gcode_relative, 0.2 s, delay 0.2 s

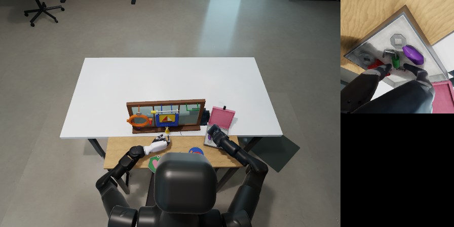R 537 -250 20, 14 -43 -89, 78 60 -17, 21, tips 1 92 167, 1 135 181, -12 97 120, -32 101 120, -51 103 118. L 510 80 65, 97 -20 -13, -20 -98 0, 30, tips -13 109 156, -14 162 161, 5 116 106, 20 117 104, 41 119 104. Camera -81 41 1200, 56 1 -83, 3 -100 1

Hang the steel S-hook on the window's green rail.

T1 G91 G1 X-0.4 Y-0.5 Z0.1 A0.0 B0.0 C0.0 S27.4
T2 G91 G1 X0.0 Y0.0 Z0.0 A0.0 B0.0 C0.0 S36.2
